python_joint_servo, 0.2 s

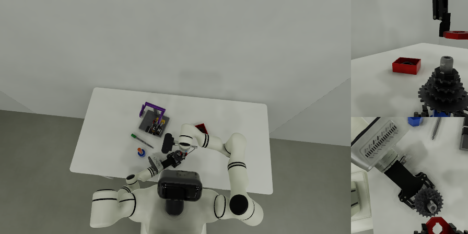R joints 75 105 -125 -88 66 102 1, 266 -46 150, 0 -1 -100, 98 -18 0, 38. L joints 9 -123 125 56 -133 -37 140, 269 -17 24, 53 -77 -35, -82 -57 0, 43. Camera 19 3 1282, 38 0 -92, 3 -100 1
right.servo_j([1.309, 1.832, -2.174, -1.540, 1.160, 1.788, 0.009])
right.gripper.move(0.038)
left.servo_j([0.165, -2.149, 2.185, 0.982, -2.323, -0.642, 2.435])
left.gripper.move(0.043)

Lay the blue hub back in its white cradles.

right.servo_j([1.357, 1.891, -2.188, -1.443, 1.135, 1.749, -0.009])
right.gripper.move(0.000)
